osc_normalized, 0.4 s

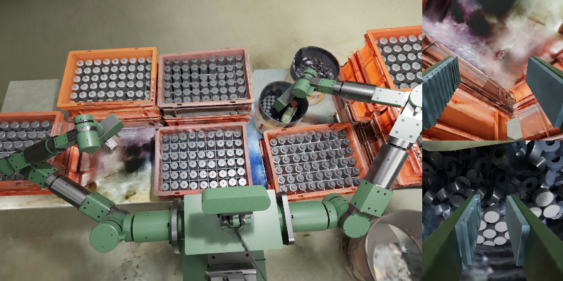R 520 -296 114, 13 12 -98, -68 74 0, 22. L 334 441 240, 16 14 -98, -68 74 0, 59. Camera -24 52 1128, 35 -1 -94, -6 -100 -1

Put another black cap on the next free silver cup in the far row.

[0.019, 0.017, -0.117, 0.000, 0.000, -0.002, 0.47, 0.000, 0.000, 0.000, 0.000, 0.000, 0.000, -0.39]
